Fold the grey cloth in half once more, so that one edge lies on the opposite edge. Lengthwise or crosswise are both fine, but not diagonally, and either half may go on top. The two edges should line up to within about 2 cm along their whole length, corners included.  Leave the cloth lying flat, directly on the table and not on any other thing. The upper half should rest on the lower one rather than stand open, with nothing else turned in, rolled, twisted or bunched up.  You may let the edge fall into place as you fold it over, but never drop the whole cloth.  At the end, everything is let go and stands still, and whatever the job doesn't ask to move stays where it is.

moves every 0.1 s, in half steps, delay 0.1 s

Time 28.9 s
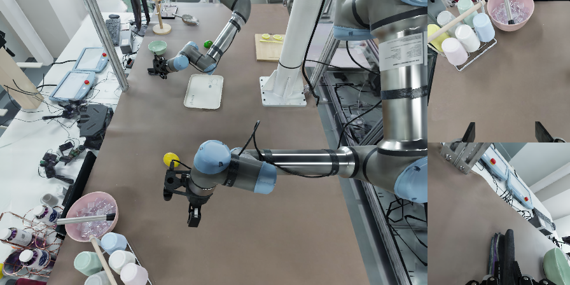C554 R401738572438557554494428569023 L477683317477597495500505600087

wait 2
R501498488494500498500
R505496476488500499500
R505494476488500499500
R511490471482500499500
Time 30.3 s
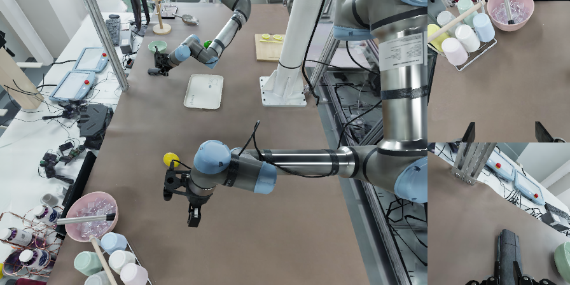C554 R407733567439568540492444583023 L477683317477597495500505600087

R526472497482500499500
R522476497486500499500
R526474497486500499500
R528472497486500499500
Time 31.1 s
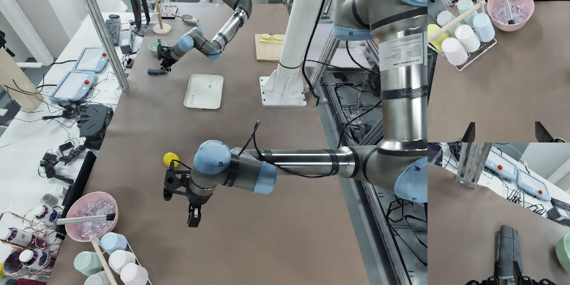C554 R412727566440573532492455589023 L477683317477597495500505600087

R516482499492500500500
R510490500
R506494500
hold
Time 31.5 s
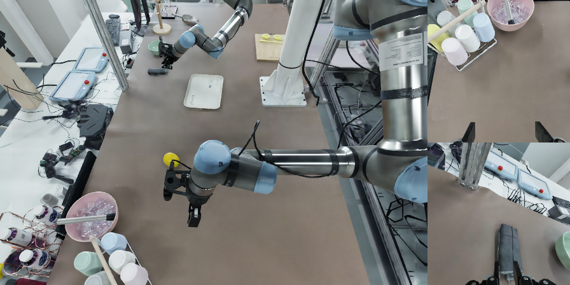C554 R414725566440574530492457590023 L477683317477597495500505600087

hold
hold
hold
hold
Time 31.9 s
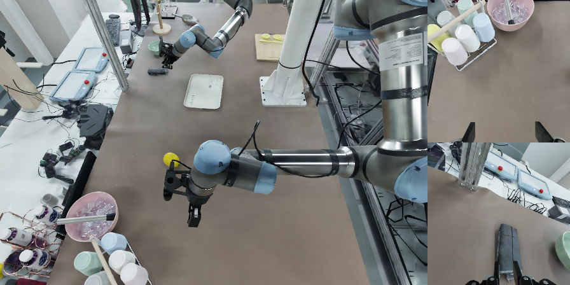C554 R414725566440574529492458590023 L477683317477597495500505600087

hold
hold
hold
hold
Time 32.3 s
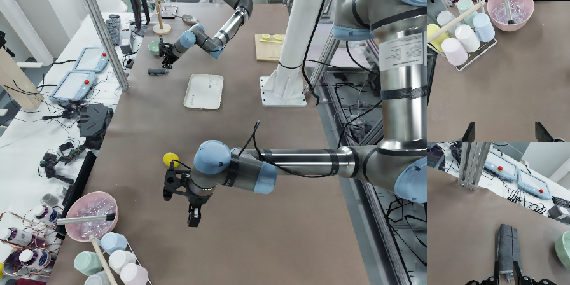C554 R414725566440574529492458590023 L477683317477597495500505600087

hold
hold
hold
hold
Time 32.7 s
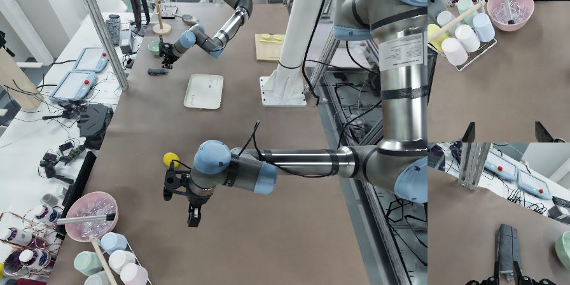C554 R414725566440574529492458590023 L477683317477597495500505600087

hold
hold
hold
hold
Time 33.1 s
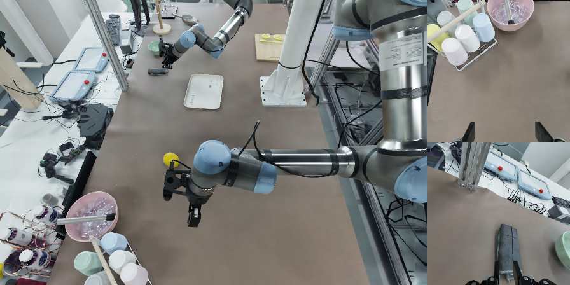C554 R414725566440574529492458590023 L477683317477597495500505600087

done
